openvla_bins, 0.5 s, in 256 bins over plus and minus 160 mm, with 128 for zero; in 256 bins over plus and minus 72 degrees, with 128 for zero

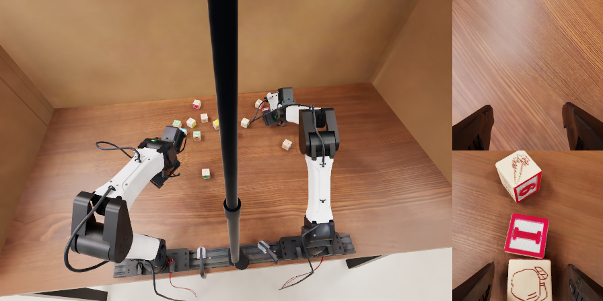R 203 -157 1155, -20 -7 98, 94 -31 17, 60. L -229 85 876, -32 30 90, 57 -69 43, 59. Camera 901, -3 -55 -83

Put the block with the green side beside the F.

128 128 128 128 128 128 44 128 128 128 128 128 128 162
